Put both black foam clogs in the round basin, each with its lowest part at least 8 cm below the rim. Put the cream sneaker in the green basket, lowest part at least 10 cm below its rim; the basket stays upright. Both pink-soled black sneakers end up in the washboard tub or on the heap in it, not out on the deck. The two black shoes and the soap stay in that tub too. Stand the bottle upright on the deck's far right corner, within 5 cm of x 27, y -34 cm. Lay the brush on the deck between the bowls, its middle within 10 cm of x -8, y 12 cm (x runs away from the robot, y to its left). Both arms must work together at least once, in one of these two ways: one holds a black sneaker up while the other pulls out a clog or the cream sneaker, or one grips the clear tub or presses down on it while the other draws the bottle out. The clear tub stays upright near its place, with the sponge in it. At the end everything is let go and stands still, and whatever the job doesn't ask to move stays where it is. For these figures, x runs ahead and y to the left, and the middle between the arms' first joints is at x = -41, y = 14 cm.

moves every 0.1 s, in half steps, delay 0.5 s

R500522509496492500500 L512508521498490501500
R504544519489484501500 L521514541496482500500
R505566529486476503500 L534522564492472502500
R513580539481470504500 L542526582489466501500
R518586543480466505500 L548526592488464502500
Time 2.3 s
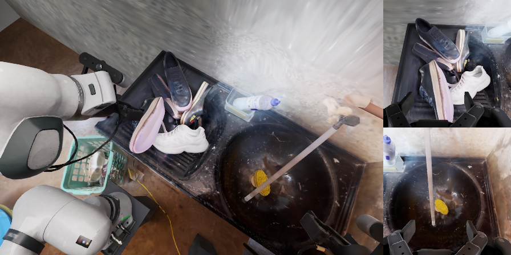C569 R580625233527587542584500446089e486581113 L451628315527587540584499446089e387579178

R520588544479466503500 L553526597488462502500
R521588545479466503500 L556526599487462501500
R523586544479466503500 L556526599487462501500
R523582544478466501500 L556526599488462500500
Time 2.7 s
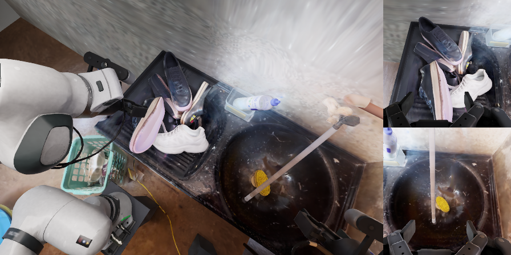C569 R579630234523589540587499451089e489578114 L453630319524588541588498453089e390575181

R526580545478466501500 L556524599488462500500
R528580546478466501500 L555524600490464499500
R529582548478466501500 L553524601491464500500
R531584547478468501500 L552524604491464500500
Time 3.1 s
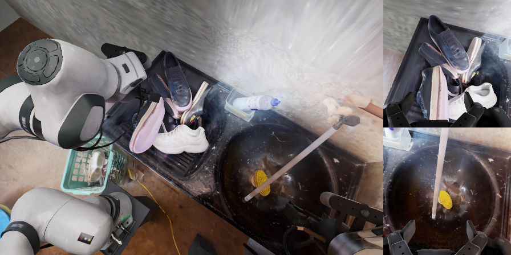C569 R579644239514593534594498467089e499568120 L458635330515591540595498470089e402563194

R531586547478470501500 L552524604492462502500
R530586545480472502500 L553524601489462501500
R530588545482474501500 L552524599489462501500
R529588543485476502500 L551524598488462502500
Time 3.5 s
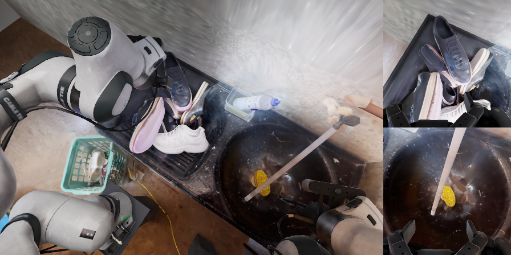C569 R579656245507596527598497483089e510560131 L465639341508593536599496488089e413555210

R529588543485480502500 L550524596488462502500
R528590541487482501500 L548522592488464502500
R528590541487484501500 L547520586489468501500
R530592540488488500500 L534512564492478502500
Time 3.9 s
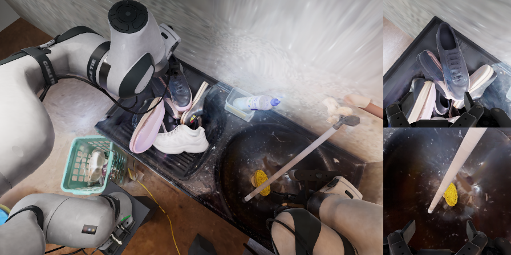C569 R581669249503598518600498497089e520554147 L471643353501594533600497506089e420552227

R529592539488490500500 L522502543497486502500
R531594538490492499500 L511494524498492501500
R530592536492492498500 L504488511
R526568529494494497500 L501486506
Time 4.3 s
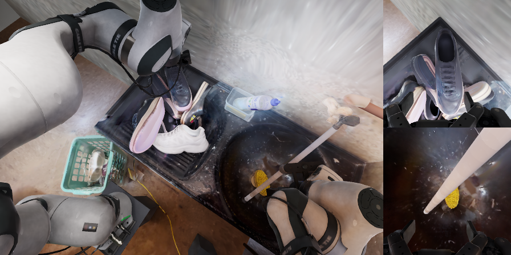C569 R582682253500599511600499508089e527552164 L477648365495596527597498524089e423553245

R525562527495496499500 L500488504
R520554528 L500492504
R518550527499498498500 L501496502
R516542523
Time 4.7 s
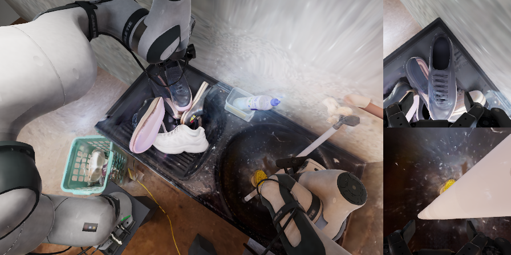C569 R584695257499600505599501512089e531553180 L481650371494597524595498530089e425555255

R516536521
R515530519499498498500 L499504503
R515526519
R515522519
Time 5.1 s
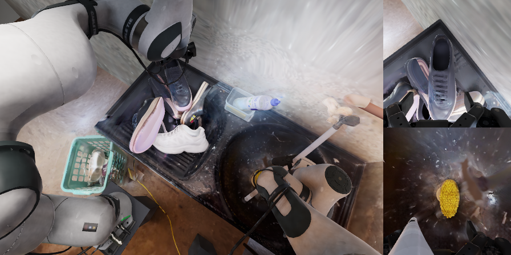C569 R586704259499600502599501513089e533557192 L481649371493597524595499531089e425555255

R514522517
R514522517
R513522515502500499500
R512516514
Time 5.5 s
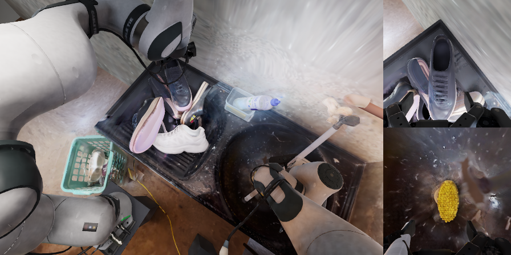C569 R586710260499600500599501514089e534559198 L481649371492597524595500532089e425555256

R512510514
R511506512
R511502512
R511500512
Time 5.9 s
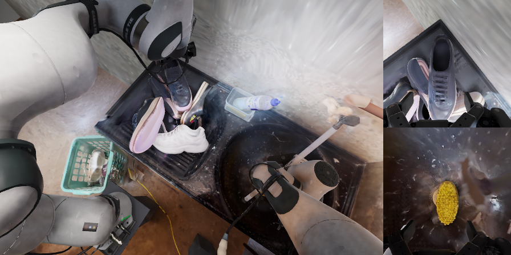C569 R587713261500600500599500514089e535561202 L481649371492597524595499532089e425555256

R511500512
R508502509
R506502506
R502502503
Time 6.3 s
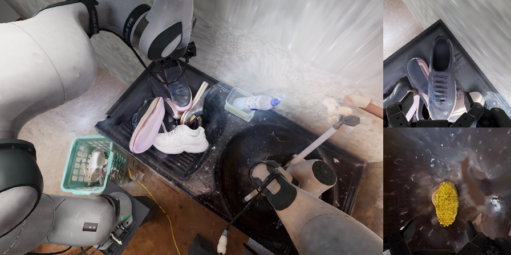C569 R587714261500600499599500514089e535562203 L481649371492597524595499532089e425555256

hold
hold
hold
hold
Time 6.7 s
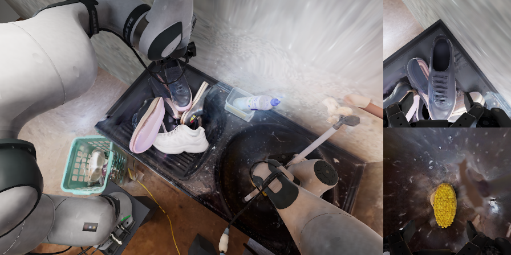C569 R588714262500600500599500514089e536562204 L481649371492597524595499532089e425555256

R499522498 L499524505
R499544498 L495550512
R499568498 L495578519
R501584497497498499500 L495598524500498500500
R503584498 L494602526
R505578501 L496600525
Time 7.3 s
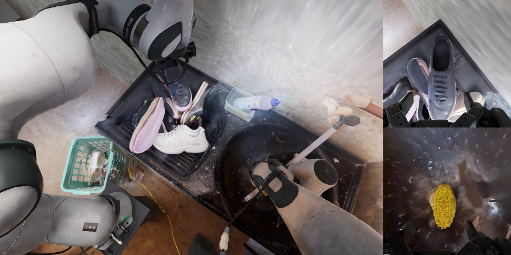C569 R588714263500600500599500514089e536563205 L481649372492597524595500532089e425555257

R506570503 L497588523
R506562503 L497578520
R505558504 L498568517
R505556504 L497564515
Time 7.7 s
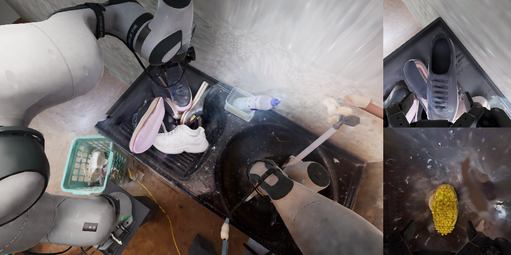C569 R588723262500600501599500514089e538566210 L480658374491597524595501531089e425557261

R505538504 L500546509
R505522504 L502528503
R505508504 L504514500
R503500505 L504504500
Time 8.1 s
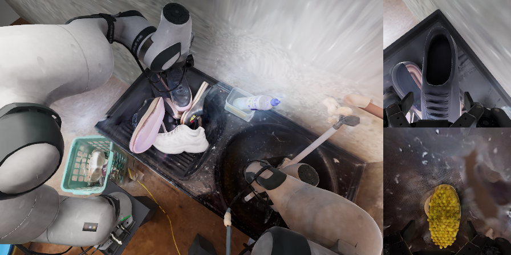C569 R588733262500600500599500514089e542573217 L479671377491597523595501531089e426560269

R502496503500500500460 L503502501504498500460
R501498502500500500460 L503502501504498500460
R500498500500500500460 L501502497503498498460
R499498498500500500460 L504504495501500497460
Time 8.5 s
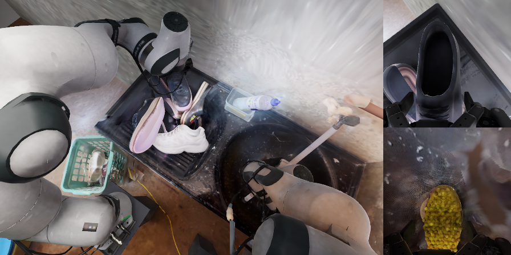C569 R588739262500600499599500514089e545577220 L478677379491597523595501531089e426562272

R499498498500500500460 L505502497501500497460
R498500497500500500460 L505502497501500497460
R498500497500500500460 L505502497
R498500497500500500460 L505502497
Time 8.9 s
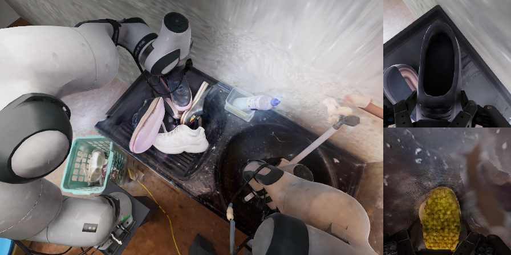C569 R588739263500600500599500514071e545577220 L478677379491597524595501532077e426562272

L505502497
L505502497
L505502497
L505502497
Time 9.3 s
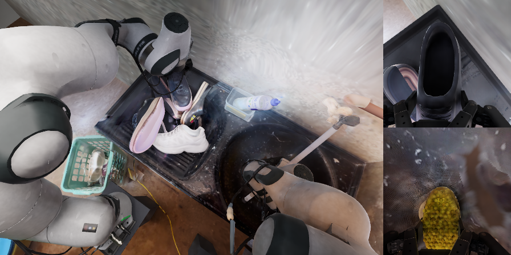C569 R589739263500600500599500514060e545577220 L478677379491597524595501532077e426562272

R496472498 L504476495
R494446497 L503448494
R490404499 L502406492
R487366498 L500364491
R480340497 L491334489
R474330494 L485320486
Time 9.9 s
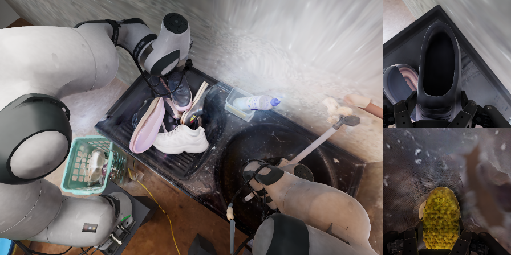C569 R589739263500600500599500514060e545577220 L478677379491597524595501532077e426562272

R471348489 L483340482497502506490
R471372485 L485364481496502505490
R477416483 L488412484495502503490
R481452483 L492446486493502504490
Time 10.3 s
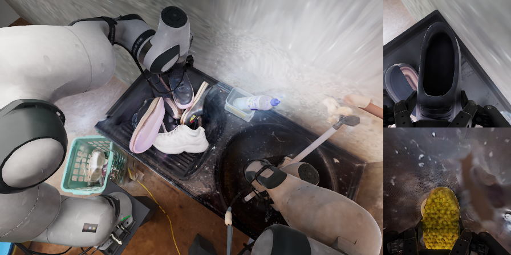C569 R589730264501600501599499516060e542571215 L480669379494597525594498533077e426560268

R487476485 L493470488493502504490
R490488487494502501490 L494478490490504503490
R492490491494502501490 L495478491492504502490
R496488493 L495478491492504502490
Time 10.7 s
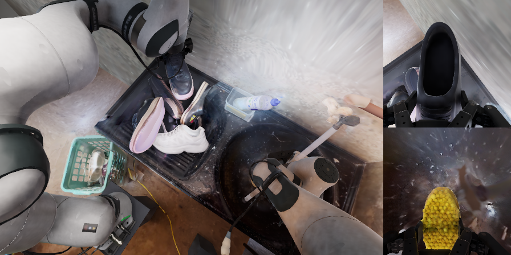C569 R588710265501600502599499516060e535561201 L478649379493596528594498534077e425556260

R496488498 L494480494495502503490
R498488501 L494484494
R501492502 L495492496
R502496503 L495498496
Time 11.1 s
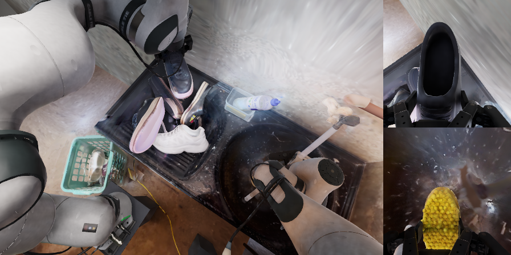C569 R586707263500600502599500516060e534558197 L478646378492596527594498533077e425556258

L496500498
L496502498
hold
hold
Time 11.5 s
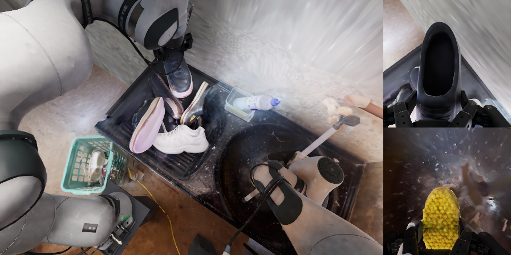C569 R585706263500600500599500515060e534558196 L478644377492596526595499532077e425556258

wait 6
R488476502 L477496488
R472450504 L452492477
R457424506 L437488469
R446406506 L429486469
R441402501 L434484469
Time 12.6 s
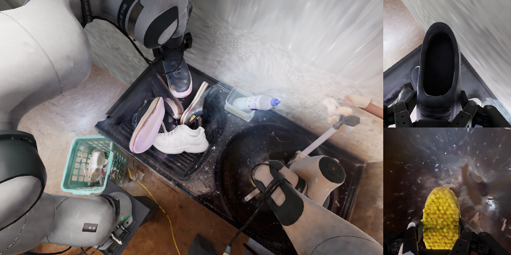C569 R585705263500600500599500515060e533558195 L478643377492597525595500532077e425556258

R435406498505506501490 L434484469
R425412494505508501490 L433486467
R431434491504506500490 L444488474
R423444491503508501490 L439488473
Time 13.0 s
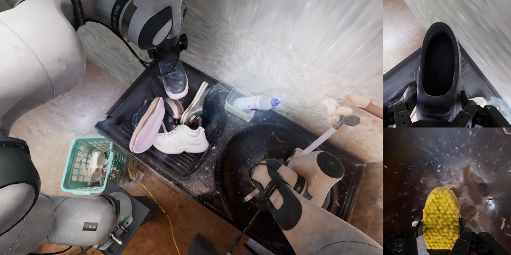C569 R583701264500600498599500515060e532557192 L472643375491597523595501533077e424554254

R419452491503512501490 L433486471
R410460491503516501490 L424486467
R406466493503518501490 L417484464503500498490
R403474491503518501490 L415484461502498496490
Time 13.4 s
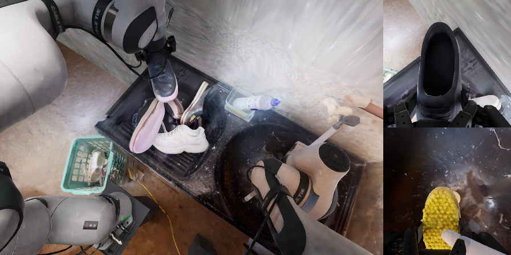C569 R576688266501600499599500513060e529553182 L462641370490597523594502533077e422552246

R403480491503520501490 L416486458502496496490
R403486491503522501490 L419488454501494495490
R403490491503522501490 L419490451500492496490
R403494491503524501490 L422492448497490495490
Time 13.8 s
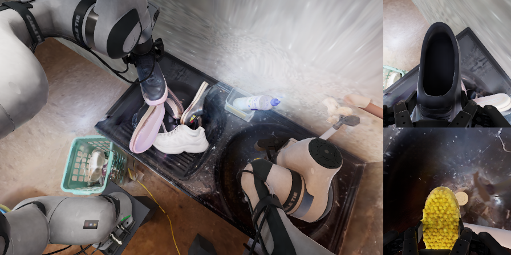C569 R565681267500600499600500506060e527552174 L452639365490597522594502533077e420551238

R404494493503524501490 L423494445494488494490
R404494493504524502490 L423496442492484493490
R402494494504524502490 L423498442492482493490
R402496494503526505490 L425500441491480492490
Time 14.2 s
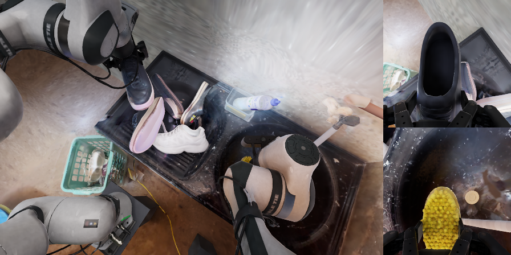C569 R552679268501600499600499496060e524551170 L439638359491597522593500536077e419551229

R402496494503526505490 L428502442491478492490
R406502492502524503490 L430504441488476491490
R410508491502524503490 L430506441488474491490
R426524491502520503490 L431508440487474489490
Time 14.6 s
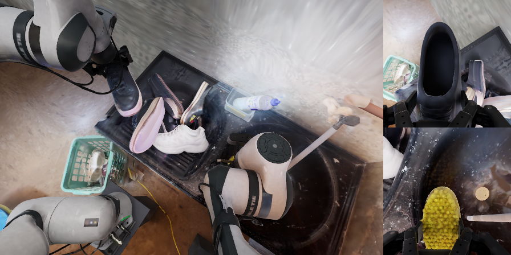C569 R539679269502600499599498485060e522551169 L427637351492598518590500543077e417552222

R442540491502516503490 L431508440487472489490
R465554495504510502490 L438508443487472489490
R478566498505508504490 L442506446488472491490
R486552499505506504490 L462502466492480493490
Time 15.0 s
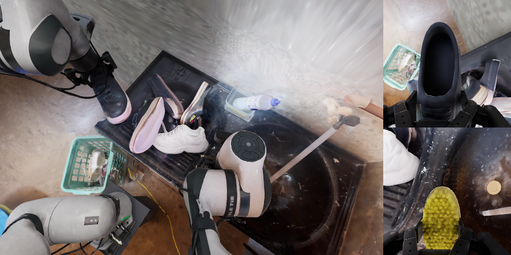C569 R525679270502600499596498473060e520551169 L415638342494599511585499553077e417553216

R488536500505504504490 L483500482495486496490
R489518501504502502524 L497496495499492498490
R489508501505502504524 L504496500499494498490
R491508500504502502524 L504496500
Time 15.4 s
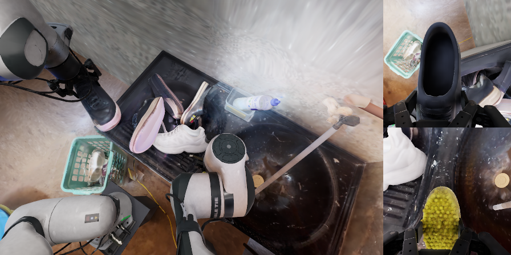C569 R517683269502600498594498467060e519551170 L405640333498600503577500563077e417554213

R491508500504502502517 L504496500
R492508498504502502507 L504496502
R495506496 L504496502
R498504497 L504496502
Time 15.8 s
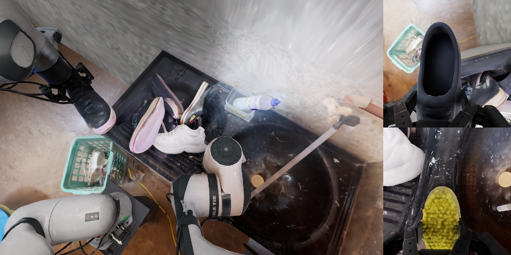C569 R517687269502600498594498466063e519551174 L401641330500600500574500567077e417554212

L502496503
L502496503
R503496501 L499496503
R503496501 L499496503
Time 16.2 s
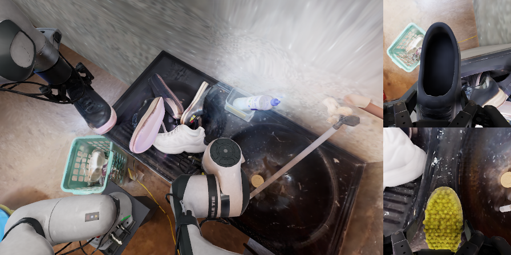C569 R516688269501600500594499465084e519551174 L401641330500600500573500569077e417554212

R503496501
R503466501
R501436502
R500434500
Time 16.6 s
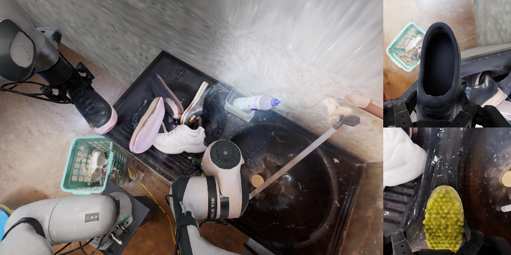C569 R516689269500600500594500465084e519551174 L401641330501600500572500569077e416554212

R492420509499494498495
R482416517501490497495
R478418522501488495500
R470428536503482494500
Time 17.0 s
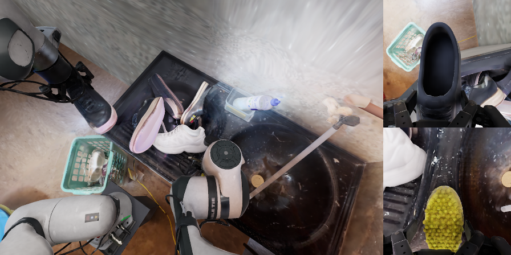C569 R516688269500600501593500464084e519551173 L401640330501600500572499569077e416554212

R465442548504478491500
R457458559506474487500
R454470565506472487500
R450480574506470487500
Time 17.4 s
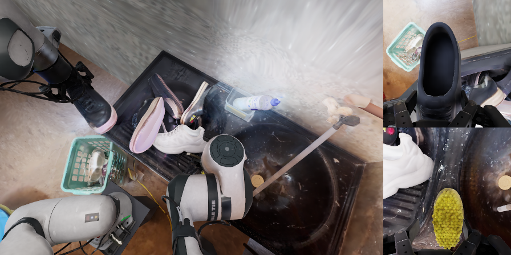C569 R514677272501600503594501466079e518551167 L401640330501600500572499569077e416554212

R450486582508470486500
R449490589510470485500
R448490591511470487500
R447490592511470487500
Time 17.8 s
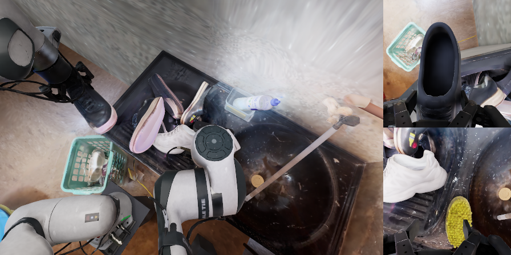C569 R508668279503600509597499474079e517551166 L401640330501600500572499569077e416554212

R447488592511472487500
R447488592511470487500
R445488593511472487500
R445488593511472487500
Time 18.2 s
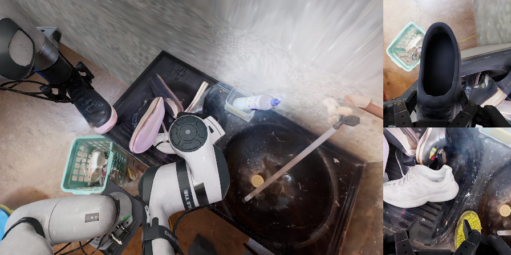C569 R501665289507598516599495487079e516551171 L401640330501600500572500569077e416554212

R445488593513472486500
R445490593513472486500
R443492594513472486500
R444494596513472486500
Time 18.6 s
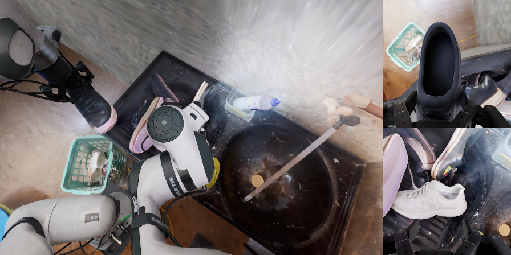C569 R493663300510597524599490500079e515552178 L401640330501600500572500569077e416554212

R442496597512474489500
R443500599512474489500
R443502599512474489500
R443506599513474486500
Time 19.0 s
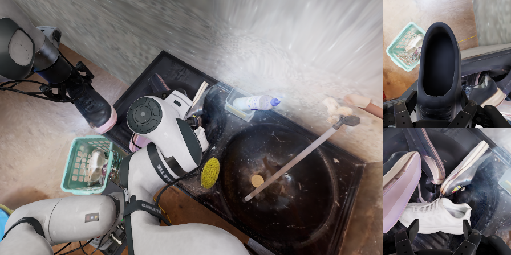C569 R485660311511594532598484512079e514554186 L401640330501600500572500569077e416554212

R442510600513474486500
R443514602511474487500
R443516602511476487500
R445520602511476487500
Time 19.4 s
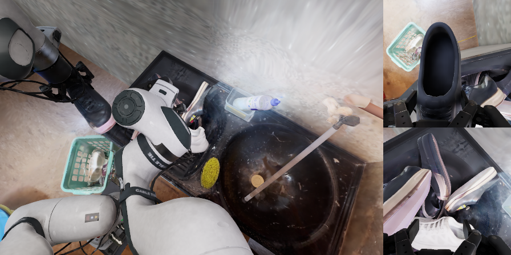C569 R477658322511591540595479523079e512556194 L401640330501600500572500569077e416554212

R447522601511478487500
R463520581507482489500
R467520576507484489500
R472518571507486489500
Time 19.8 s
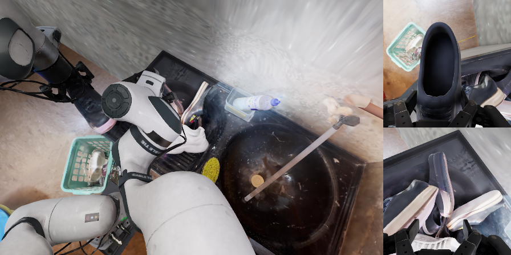C569 R468659334510588546591473532079e510561203 L401640330501600500572500569077e416554212

R474516568509486488500
R477514557507488489500
R479514551506488490500
R483512547506490490500
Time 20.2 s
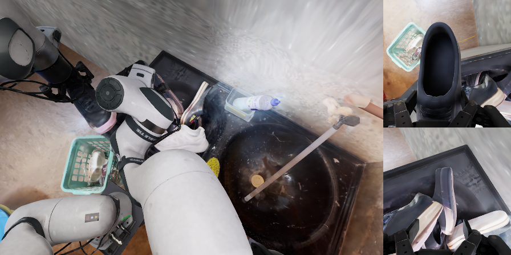C569 R461661344508586550587469538079e508566212 L401640330500600500572500569077e416554212

R485510543506490490500
R488510539506492490500
R489510536506492490500
R489510536506492490500
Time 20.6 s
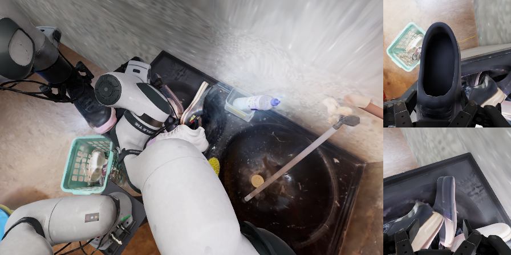C569 R458663350508585553585467541079e506571217 L401640330500600500572500569077e416554212

R489510536506490490500
R493508532505492493500
R495506528505492493500
R498504522504494491500
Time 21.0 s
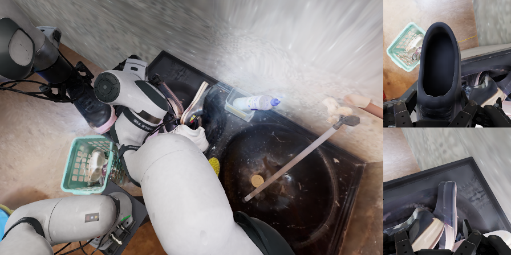C569 R455664354507584554584466542079e505573220 L401640330500600500572500569077e416554212

R499504519504494491500
R498504517504494491500
R500504516504496491500
R499504514503496494500
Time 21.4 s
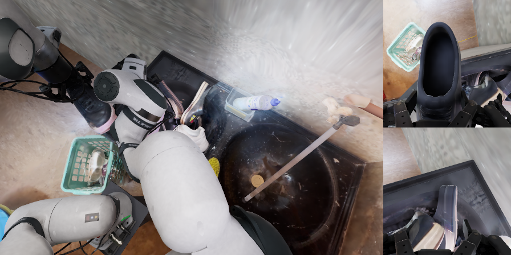C569 R454665356507583555583465543079e504575222 L401640330500600500572500569077e416554212

R499504510
R499502507
R502500503
hold
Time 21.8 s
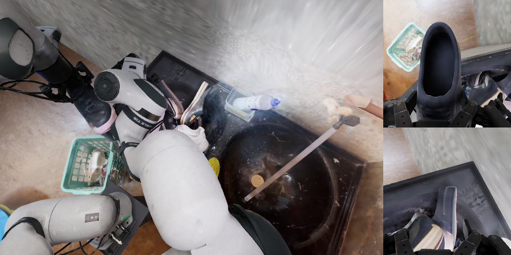C569 R454665357507583556582464544079e504576223 L401640330500600500572500569077e416554212

hold
hold
R500498496
R500498496
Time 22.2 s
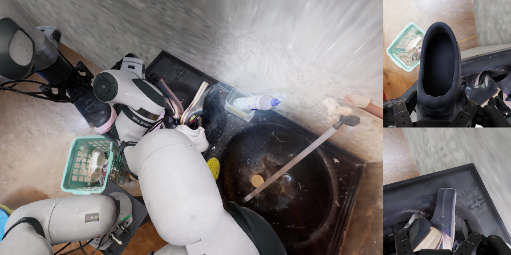C569 R454666359508582557581461545079e503577223 L401640330500600500572500569077e416554212

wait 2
R500498496
hold
R501518511
R505540525497502499500
R507560540
R508576555496502498500
R505578562
R502576564
R500566560
R500560557
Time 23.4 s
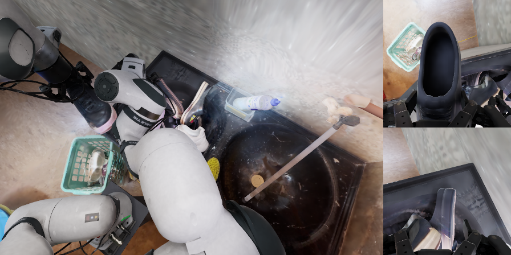C569 R454668360508582556581461545079e503578225 L401640330500600500572500569077e416554212

R500554553
R499552551
R498536540
R496522530
